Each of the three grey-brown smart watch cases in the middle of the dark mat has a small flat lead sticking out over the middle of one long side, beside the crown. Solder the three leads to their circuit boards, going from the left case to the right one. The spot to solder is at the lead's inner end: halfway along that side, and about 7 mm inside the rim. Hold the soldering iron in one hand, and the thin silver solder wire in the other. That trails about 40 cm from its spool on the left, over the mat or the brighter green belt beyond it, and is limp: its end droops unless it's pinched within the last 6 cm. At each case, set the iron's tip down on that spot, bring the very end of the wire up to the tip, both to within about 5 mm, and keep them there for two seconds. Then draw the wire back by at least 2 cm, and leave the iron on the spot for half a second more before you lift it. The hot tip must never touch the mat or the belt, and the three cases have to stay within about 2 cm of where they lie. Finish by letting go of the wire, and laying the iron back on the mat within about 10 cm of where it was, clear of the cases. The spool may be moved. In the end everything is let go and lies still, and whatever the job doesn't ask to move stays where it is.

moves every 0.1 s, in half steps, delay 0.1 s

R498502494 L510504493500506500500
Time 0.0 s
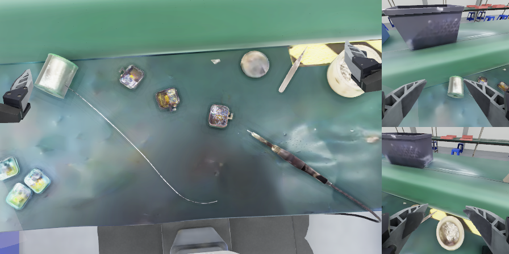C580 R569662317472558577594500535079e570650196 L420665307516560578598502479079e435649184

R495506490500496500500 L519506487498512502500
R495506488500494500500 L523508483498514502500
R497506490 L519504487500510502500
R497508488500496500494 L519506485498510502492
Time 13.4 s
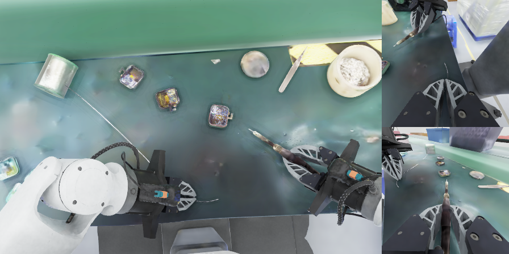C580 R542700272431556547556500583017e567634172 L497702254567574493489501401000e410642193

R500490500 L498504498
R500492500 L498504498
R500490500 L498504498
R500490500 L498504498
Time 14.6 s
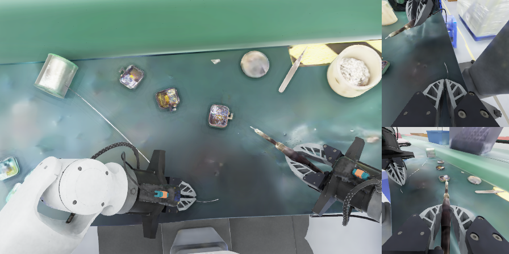C580 R542694273431556547556500583017e567632170 L497702254567574493489501401000e410642193

R500492500 L498504498
L498504498
L498504498
L498504498
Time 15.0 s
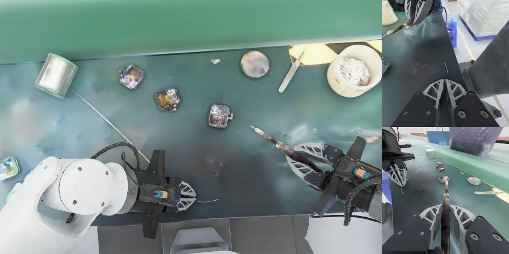C580 R542693273431556547556500583017e567632170 L497702254567574493489501401000e410641193

L498504498
L498504498
L498504498
L498504498
L498504498
L496496498500500500509
L496490498
L498478498
L502468502
L502478502
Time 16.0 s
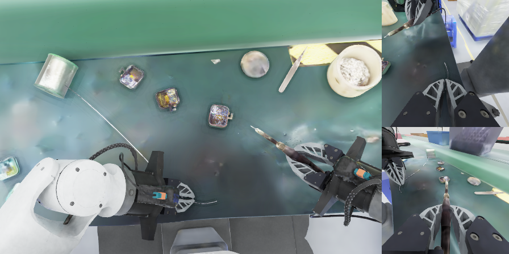C580 R542693273431556547556500583017e567632170 L497700253567574493489500401001e409641193

L502490502
L500496502
L500496502
L500496502
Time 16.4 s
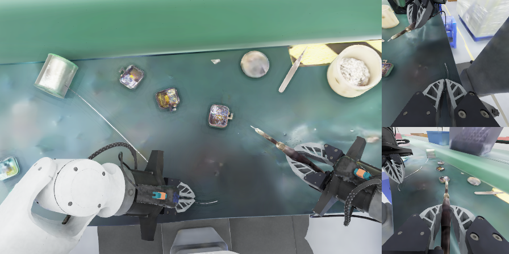C580 R542693273431556547556500583017e567632170 L497698253567574493489501401001e409640193

hold
hold
hold
hold
R492498508498498498490 L497496512498498502500
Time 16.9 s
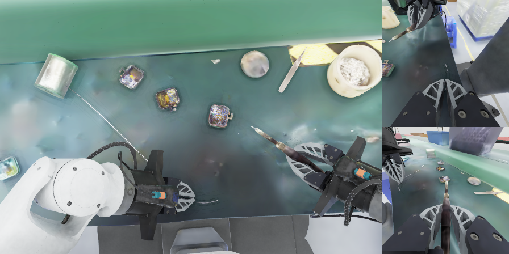C580 R542693273431556547556500583017e567632170 L497698253567574493489501401001e409641193

R483496515498494494490 L493494522498494502500
R477492521500492492490 L492492532502492502500
R477492521500492494490 L490494529500492504500
R479492519500494496490 L492494526500494504500
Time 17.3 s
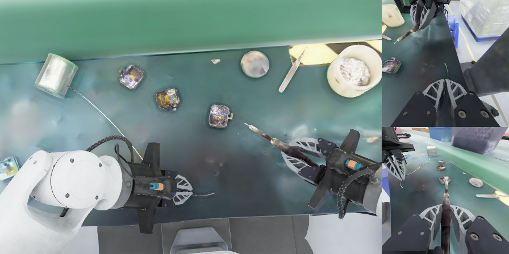C580 R539693275432560543553499584017e569634172 L495697257566575495492500400001e409641194

R479494517498492494490 L492494528502494502500
R477494519498492492490 L488494527500494504500
R475490523500492494490 L486494529500492504500e491500521
R475490523500492494490 L488494531500492504500e489500521
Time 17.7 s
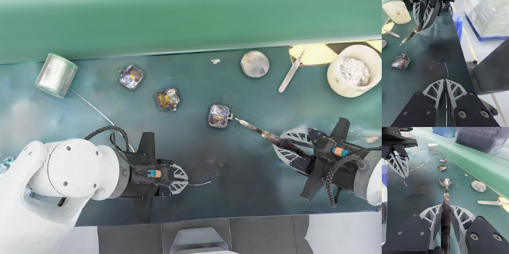C580 R536692278433564539549499587017e572637176 L494695262564576497497499400001e409643197

R477492521500490492490 L486498527500494504500
R477492521500490494490 L488496527500494502500
R481492517500494496490 L489498521500494502500
R481494517498494494490 L489498521500494504500
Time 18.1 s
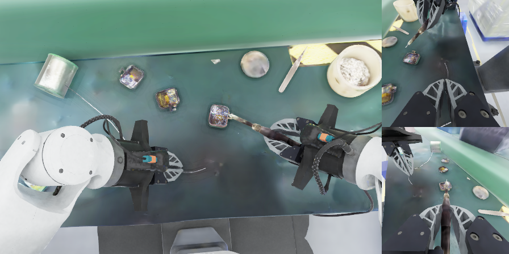C580 R532690282434567535545497589017e575640182 L491694267563578500501499400001e408643200

R477494517498492492490 L487498523500492504500
R475492523500490494490 L484496529500492504500e489496519
R475492521500492494490 L484496529500492504500e487496521
R477494521498492492490 L482498529500494504500
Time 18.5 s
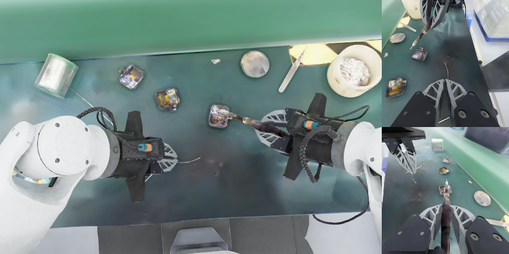C580 R528689285436571530540497592017e578643188 L488694272561579503506498400001e407643203

R475492521498490492490 L484498525500494502500
R481492519500492494490 L487500521500494502500
R481496517500494496490 L485500521500494504500
R481498517498492494490 L483498523500492504500
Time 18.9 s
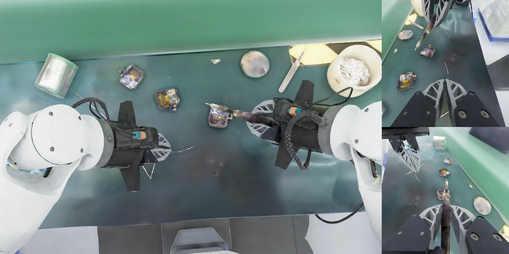C580 R523688288438574526535496594017e581646196 L486693276559580505510498401001e406643205

R477496519498492492490e529506554 L480498527500492504500
R477496523500492492490e531504558 L478500525500492504500e487492517
R477496521498490492490 L478500525500492504500e485490517
R479496521498490492490 L478500525500492504500
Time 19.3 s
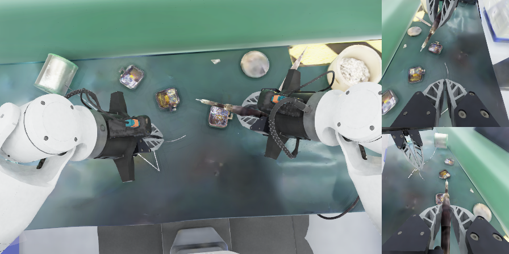C580 R519688292441578521530497595017e585647206 L482693281557582508515498401001e405642207

R483496517500492494490 L487500519500494502500
R483498517500494494490 L483500519500494502500
R481498517498494492490e515498553 L479500521498494504500
R477496519498492492490e516496561 L476502525500492504500
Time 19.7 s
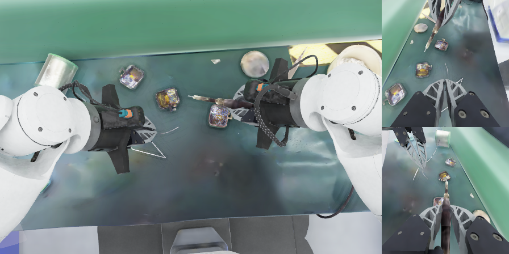C580 R515687294444581517525497597017e586649215 L479692284555583509519498402001e404642209

R479498521500492492490 L476502525500492504500
R479498521500492492490 L477502523500492504500e489492513
R479498521498492492490 L477500523500494504500
R483496519500494494490 L481502517500496504500
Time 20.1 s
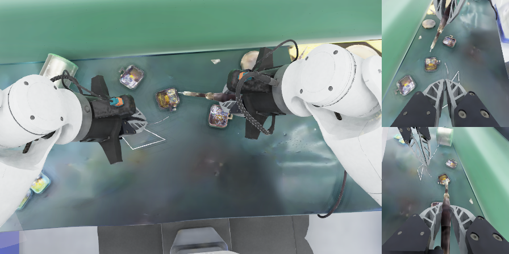C580 R511686298448584513519497598017e588648226 L474692289553584512524498403001e403641211

R483496519500496496490e505492546 L483502517500494502500
R479498517498496496490e505490548 L479502519498492502500
R481500521500494494490 L475502521500492504500
R477498521500494494490 L475502521500494504500
